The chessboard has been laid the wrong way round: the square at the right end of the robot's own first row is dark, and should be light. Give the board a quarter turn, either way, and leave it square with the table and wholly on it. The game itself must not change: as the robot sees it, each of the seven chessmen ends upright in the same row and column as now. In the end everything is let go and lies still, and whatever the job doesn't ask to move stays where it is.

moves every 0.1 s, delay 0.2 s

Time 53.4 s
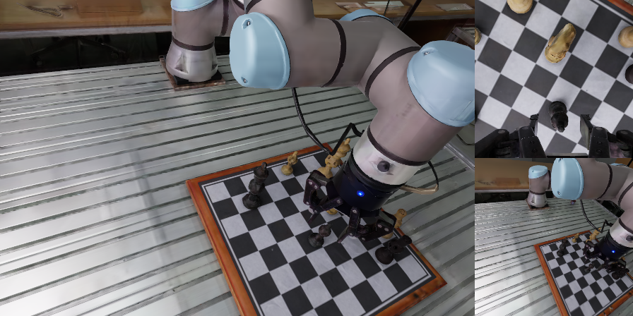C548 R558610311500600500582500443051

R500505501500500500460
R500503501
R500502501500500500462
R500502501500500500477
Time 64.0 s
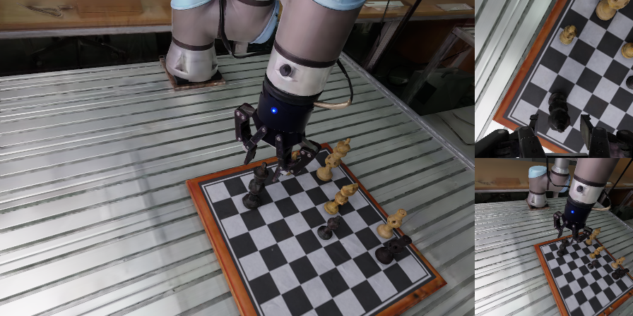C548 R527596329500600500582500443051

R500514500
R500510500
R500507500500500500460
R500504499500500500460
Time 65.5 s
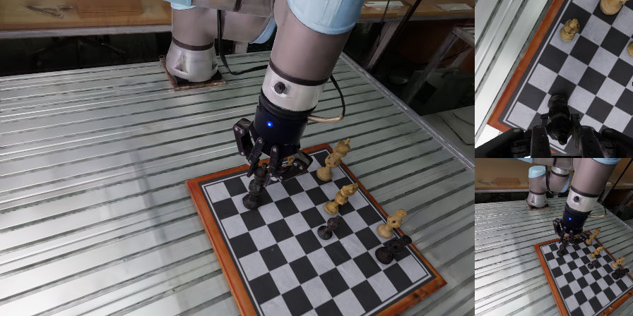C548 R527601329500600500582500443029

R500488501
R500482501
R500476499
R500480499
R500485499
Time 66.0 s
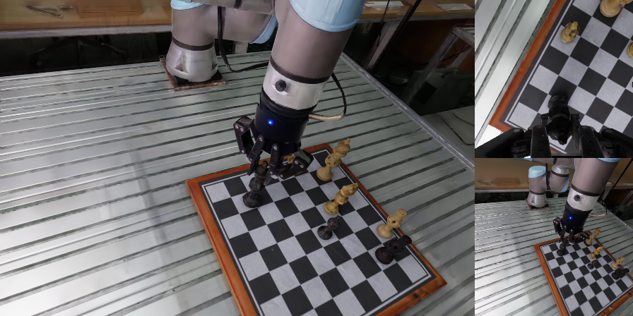C548 R527600330500600501582501443028

R500490500
R500494500
R500495500
R500497500
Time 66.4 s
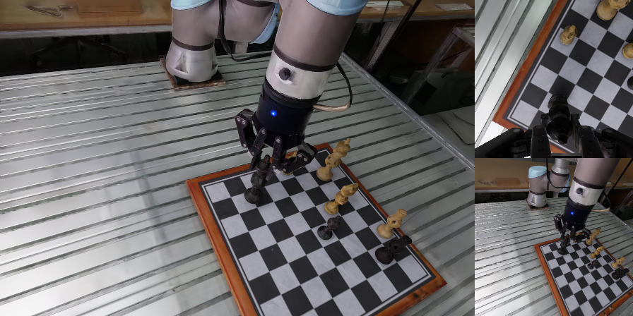C548 R527596329500600501582501443028

R500498499
hold
hold
hold
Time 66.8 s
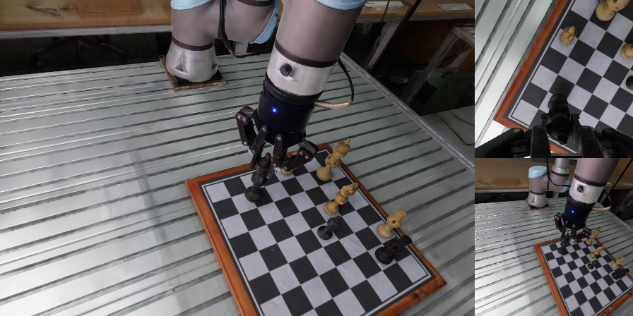C548 R527595329500600501582500443028

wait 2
R502500494
R507497476
R515494451
R526493425
R535494405
R542498393
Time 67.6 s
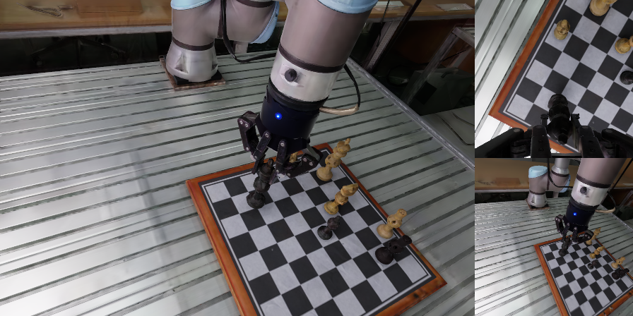C548 R528594324500600500582500443028

R546503394
R544508405
R536509427
R525508452
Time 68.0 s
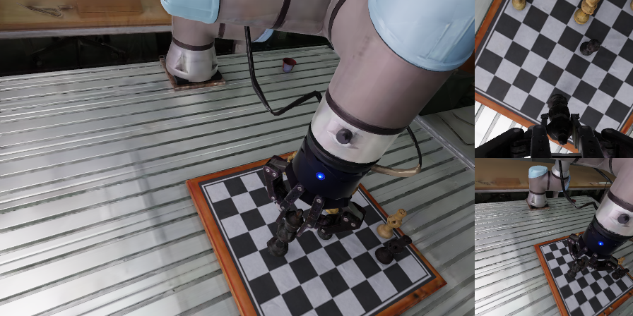C548 R537593300500600500582500443028

R516505472
R509503486
R505502494
R503501498
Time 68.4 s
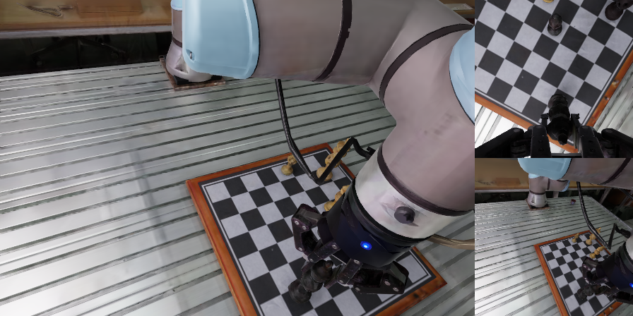C548 R543595285500600500582500443028

R502501500
hold
hold
hold
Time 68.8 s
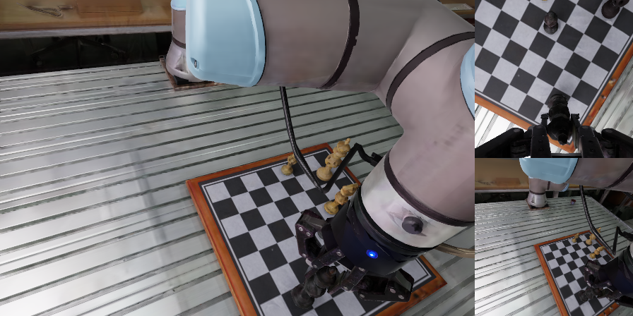C548 R544595284500600501582500443028

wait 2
R499506500
R499512500
R500518500
R500521500
R500517500499500500523
R500511500499500500523
R500507500499500500523
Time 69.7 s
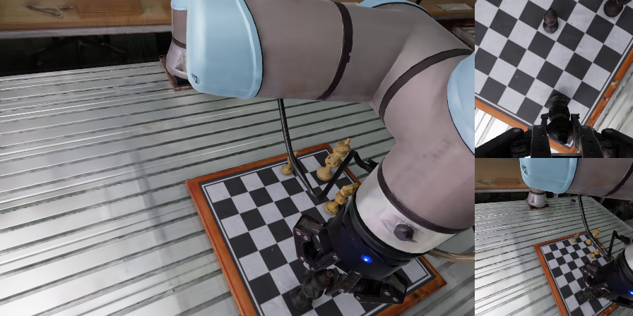C548 R545599284500600501582500443028

R499503500500500500523
R499502500500500500517
hold
hold
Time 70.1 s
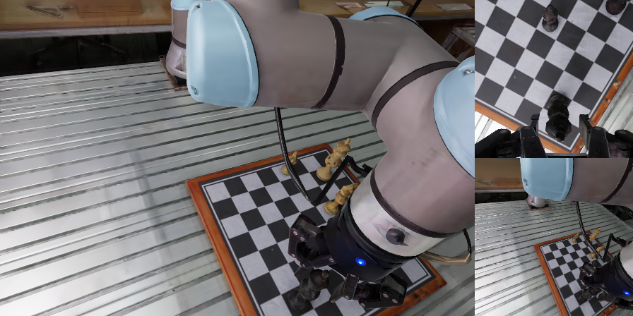C548 R545601285500600500582500443050

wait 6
R500494500
R501488500
R501482500
R501477499
R501474499
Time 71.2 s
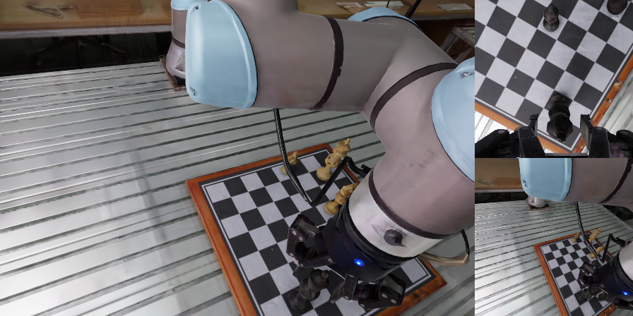C548 R544600285500600500582500443051

R501473499
R500473500
R500473500
R500473500
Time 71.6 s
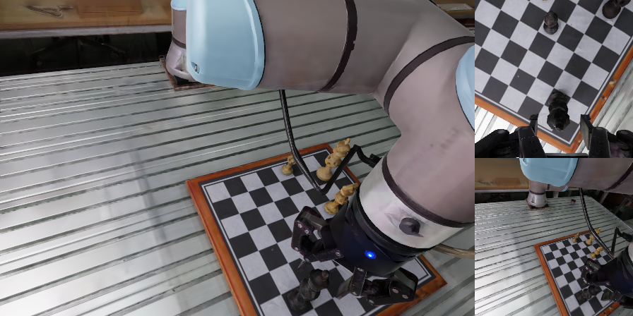C548 R544595285500600500582500443051

R500473500
R500473500
R501473500
R501479500
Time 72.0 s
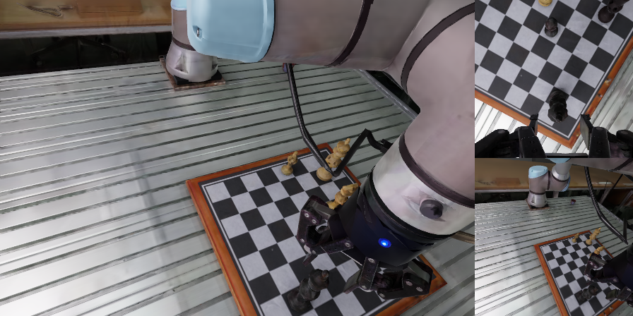C548 R544589285500600500582500443051

R501485500
R501490500
R501494500
R501496500
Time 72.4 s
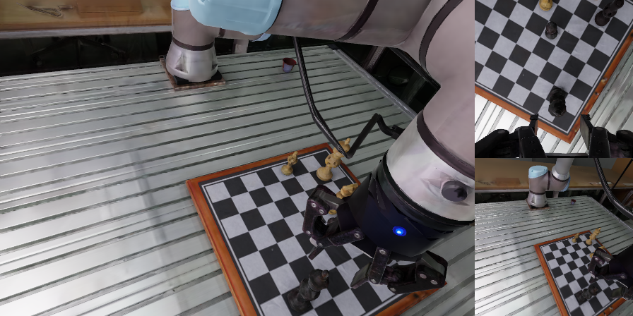C548 R544585285500600500582500443051

hold
hold
hold
hold
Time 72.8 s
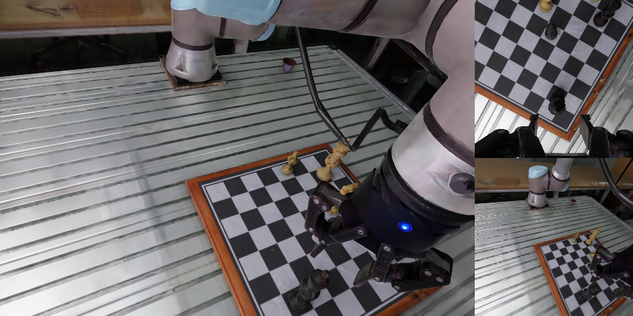C548 R544583284500600500582500443051

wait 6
R500502505
R503504518500503500500
R507507538500506500500
R511509562500510500500
R513514585500514500500
R512520606500516500500
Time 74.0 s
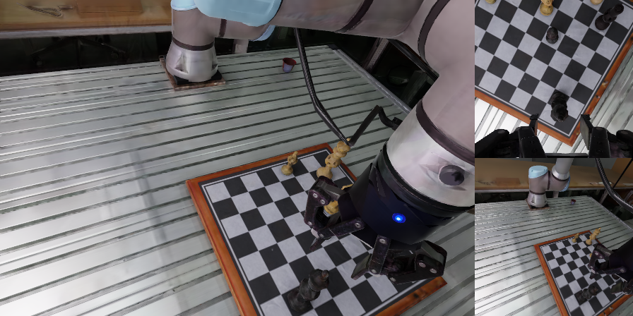C548 R545584289500600500581500441051

R510526621500518500500
R507531630500519500500
R504525601500515500500
R500527599499514500500
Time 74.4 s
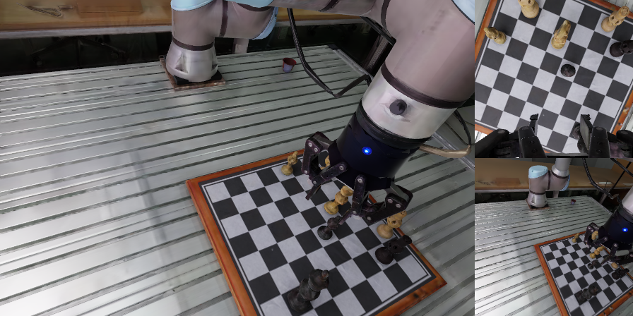C548 R549589312500600501573500431051

R497527593499513500500
R496527586499512500500
R495522570500510500500
R496515548500507500500
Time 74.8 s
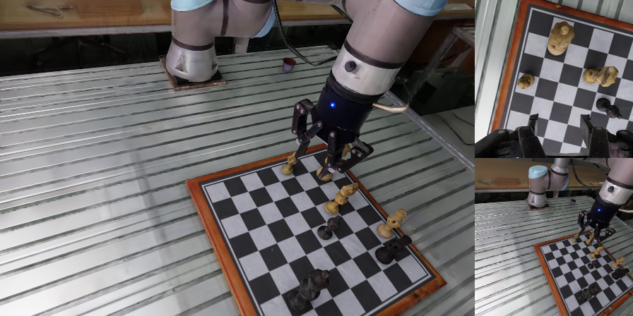C548 R549596337500600500563500423051

R497509529500504500500
R499504515
R500502507
R500500503
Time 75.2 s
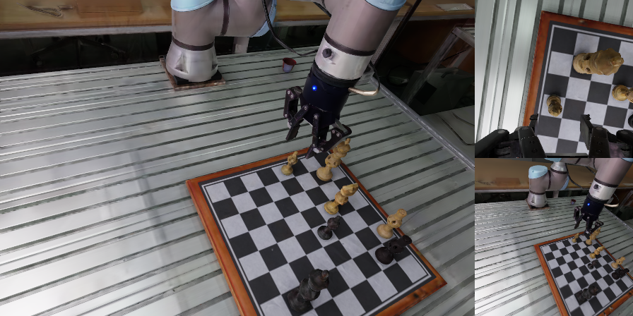C548 R548600351500600500558500419051

hold
hold
hold
hold
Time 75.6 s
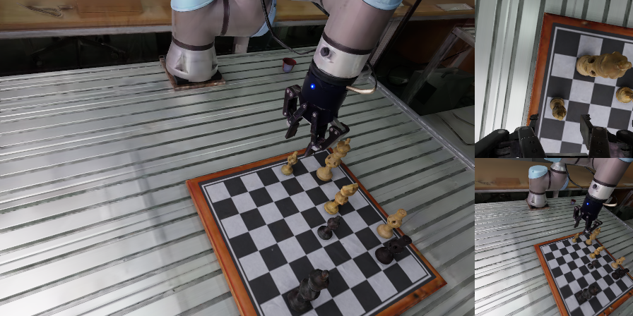C548 R548601352500600500558500418051

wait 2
R500506499
R499512499
R499518498
R499521499
R499522499
R499521500
R499520500
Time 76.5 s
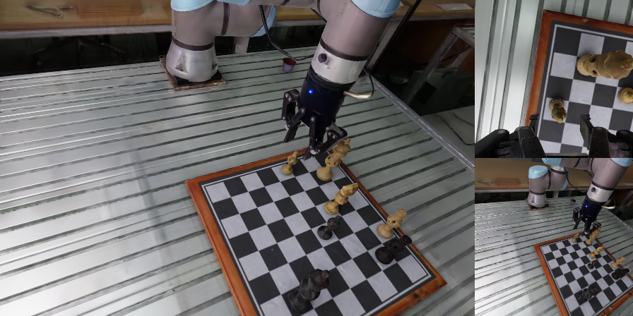C548 R548604352500600500558500418051

R499519500
R499517500
R499516500
R499514500
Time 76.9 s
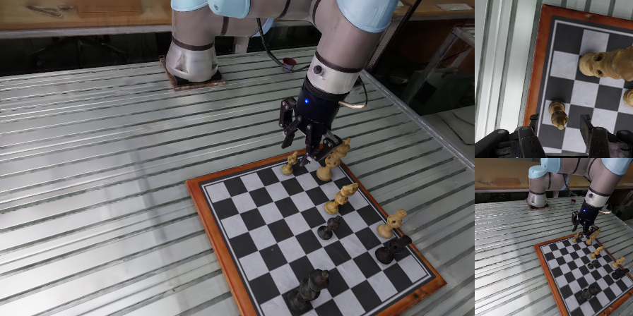C548 R548608352500600500558500418051

R499511500500500500460
R499507500500500500460
R499505500500500500460
R499503500
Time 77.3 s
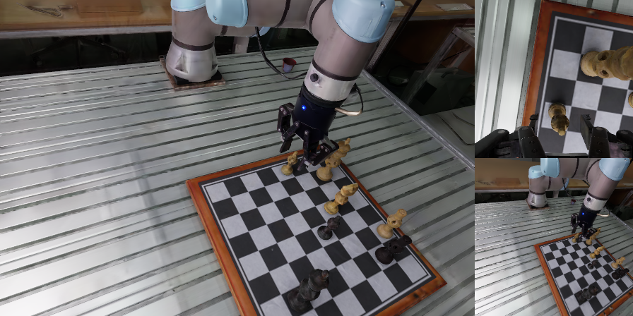C548 R548611352500600500558500418051

R499502500500501500462
R499502500500501500477
R499501500501501500479
R499501501501500500479
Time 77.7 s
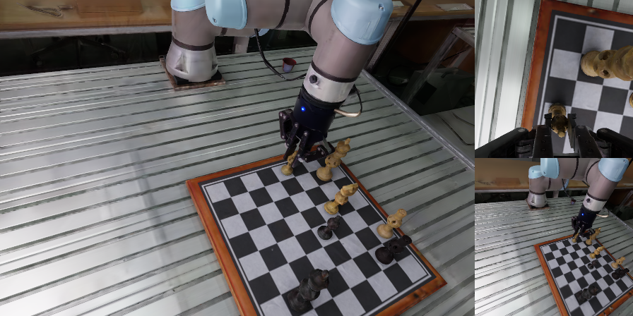C548 R548612352500600500558500418021

R500501501501500500479
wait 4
R500495501
R500489501
R500483501
R500478500
R500481499
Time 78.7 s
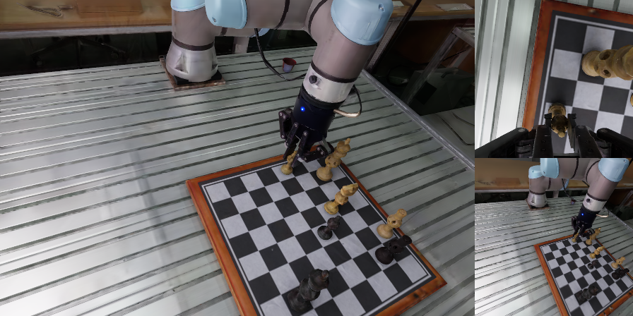C548 R548611352500600501557500418021

R500487499
R500492499
R500495499
R500497500
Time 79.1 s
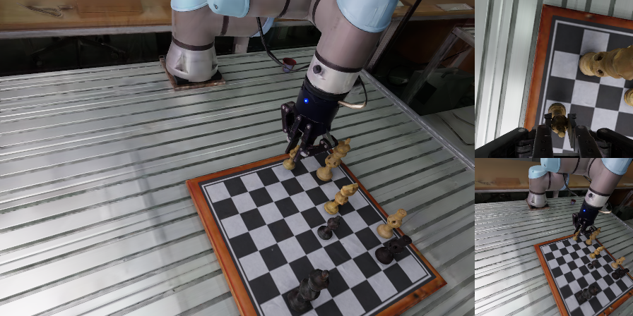C548 R548607352500600501557500418021

R500498500
hold
hold
hold
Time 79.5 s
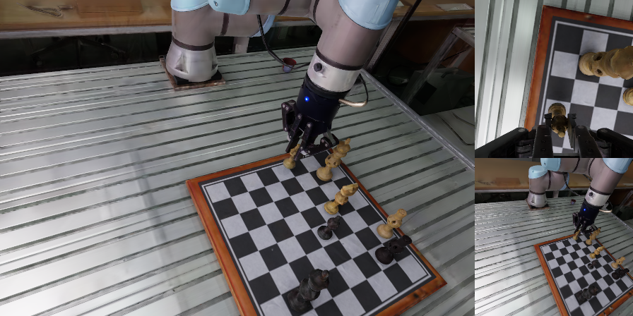C548 R548607352500600500557500418021

hold
R496499486
R482497451
R461497408
R436499373
R442500391
R431503389
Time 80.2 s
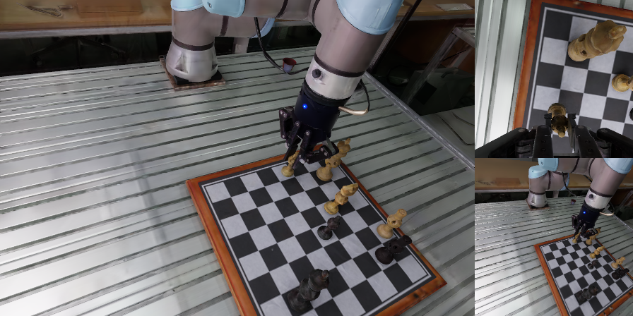C548 R544605341500600500558500418021

R438505411
R453505436
R469504460
R483503479
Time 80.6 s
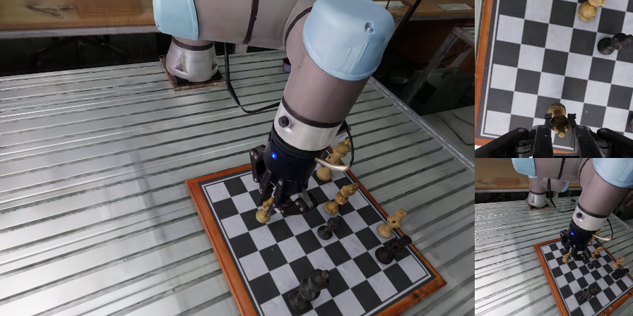C548 R529605315500600500557500418021

R491503490
R496502496
R498502498
hold
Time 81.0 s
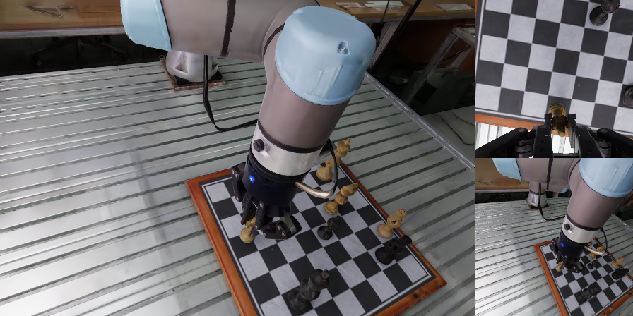C548 R523606307500600500558500418021

hold
hold
hold
hold
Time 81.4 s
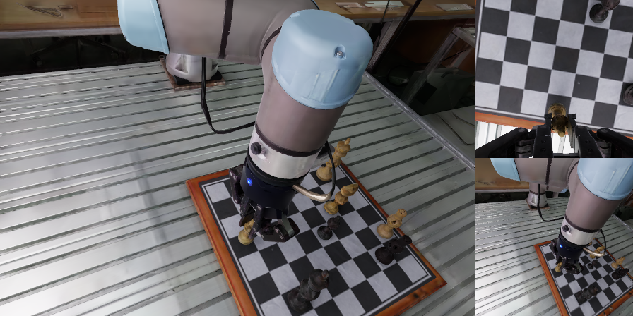C548 R523606307500600500557500418021

hold
R501506501
R501512501
R501518501
R501520501
R500516500500500500531
R500511500500500500531
R500507500500500500531
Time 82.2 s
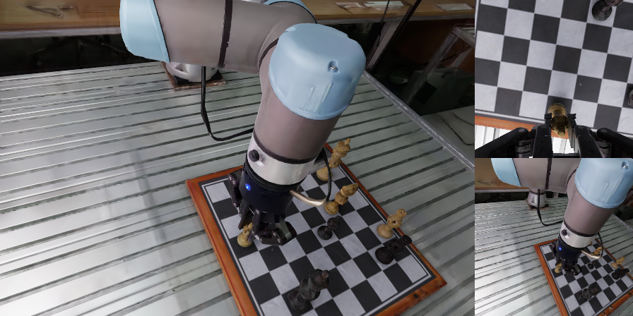C548 R523610307500600500557500418021

R500504500500500500531
R500502500500500500523
R500501500500500500508
hold
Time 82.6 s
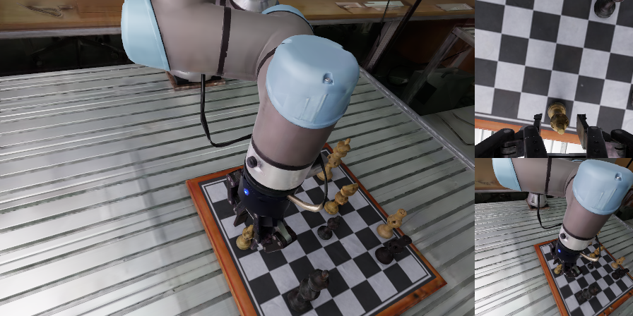C548 R523612307500600500557500418048

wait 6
R500493500
R500487500
R500481500
R500477499
R500481499
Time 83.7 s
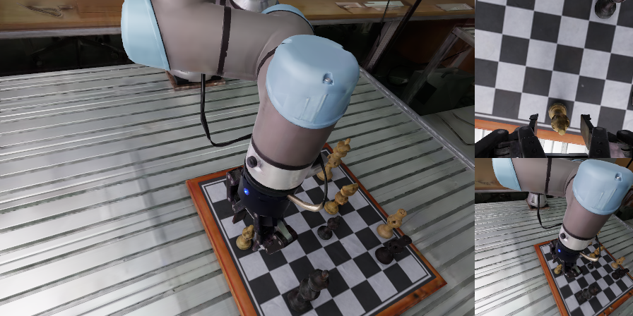C548 R523611307500600501557500418052

R500481499
R500480499
R500478499
R500476499
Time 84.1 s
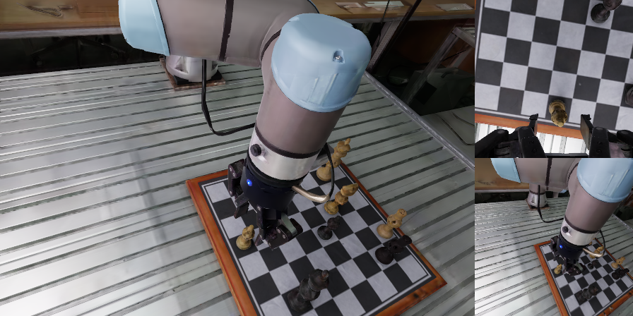C548 R523607307500600501557500418052

R500481499
R500486500
R500491500
R500495500
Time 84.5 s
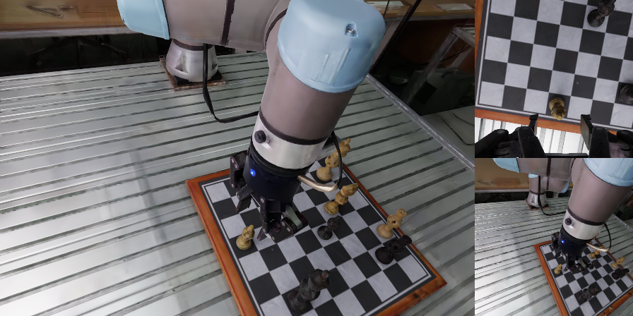C548 R523602307500600501557500418052

R500497499
R500498499
hold
hold
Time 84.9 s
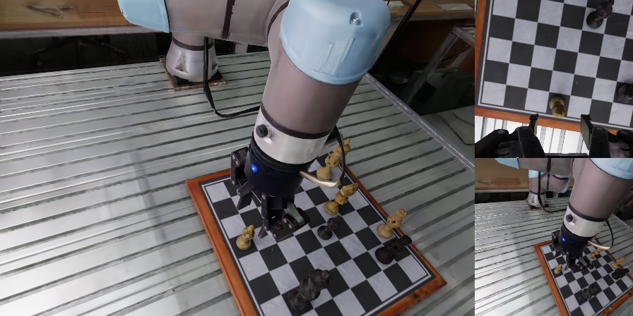C548 R523600307500600501557500418052

R513495507
R545486527
R586473558
R580476556
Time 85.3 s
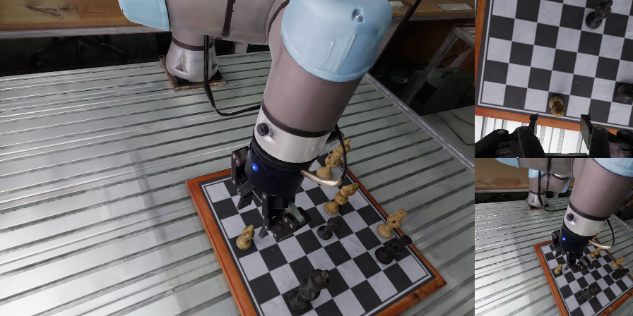C548 R524600307500600500557500418052

R602467583
R577475567
R588470589
R585469599
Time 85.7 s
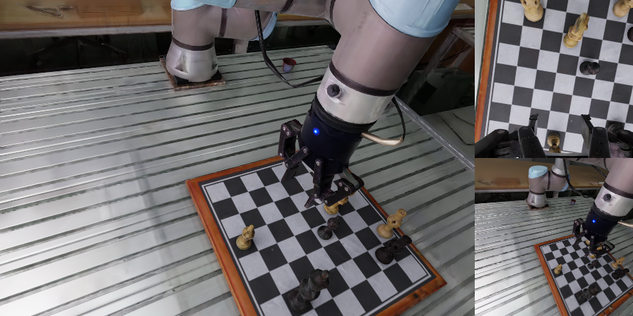C548 R544593321500600500557500418052

R567476582
R552480572
R532488547
R518494530
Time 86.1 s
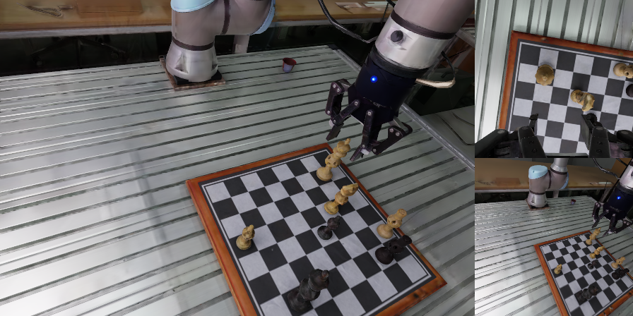C548 R563586341501600500557500418052

R509497517
R504500509
R502501504
R501501502
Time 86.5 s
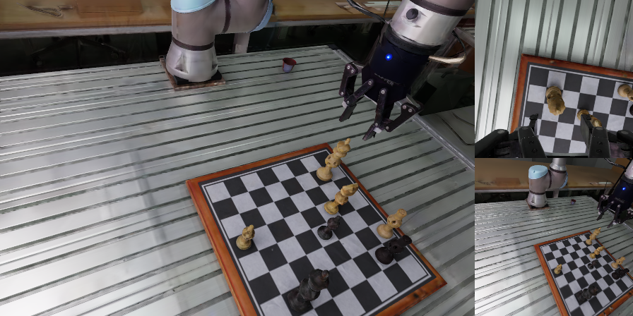C548 R569583350501600500557500418052

hold
hold
hold
hold
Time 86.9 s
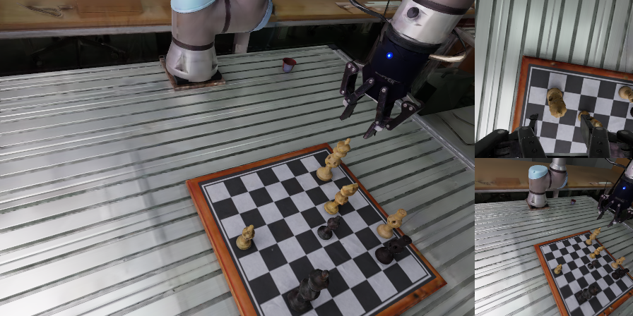C548 R570583351500600500557500418052

R499507500
R499513500
R499518500
R499519500
R500521500
R500522500
R500523500
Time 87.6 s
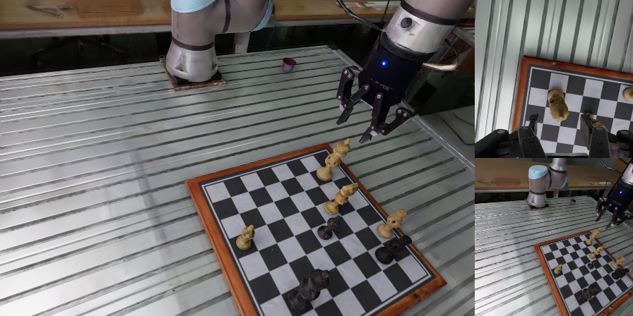C548 R570587351500600501557500418052

R500523499
R500518499
R500517499
R500517499
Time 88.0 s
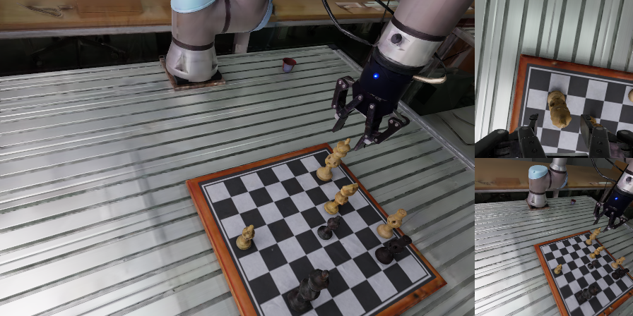C548 R570592351500600501557500418052

R500517499
R500516499
R500515499
R500514499
